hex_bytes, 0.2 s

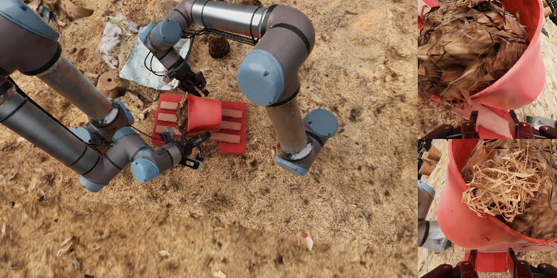R -34 869 435, 62 63 -48, -69 72 6, 42. L -26 869 252, 58 62 52, 68 -72 10, 42. Camera 978, -1 96 27, 100 1 0

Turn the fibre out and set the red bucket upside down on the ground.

7F47F17FC5B98376E886B7F08137F7A5083C905857
